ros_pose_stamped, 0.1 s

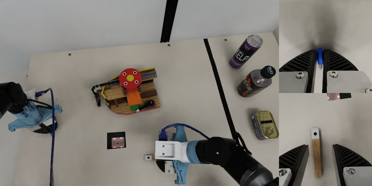R 175 -114 52, 11 48 -87, 98 -17 4, 39. L 309 267 15, -15 -5 -99, 29 -96 1, 11. Camera 121 -39 710, 38 -4 -92, -11 -99 0
right_pose: {position: {x: 0.1747, y: -0.1142, z: 0.0520}, orientation: {x: -0.736, y: -0.627, z: -0.205, w: 0.149}}
right_gripper: {position: 0.0395}
left_pose: {position: {x: 0.3090, y: 0.2669, z: 0.0150}, orientation: {x: 0.986, y: 0.145, z: -0.078, w: 0.015}}
left_gripper: {position: 0.0106}

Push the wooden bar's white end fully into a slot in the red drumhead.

right_pose: {position: {x: 0.1661, y: -0.1144, z: 0.0483}, orientation: {x: -0.721, y: -0.649, z: -0.183, w: 0.161}}
right_gripper: {position: 0.0389}
left_pose: {position: {x: 0.3090, y: 0.2670, z: 0.0151}, orientation: {x: 0.986, y: 0.145, z: -0.078, w: 0.015}}
left_gripper: {position: 0.0000}
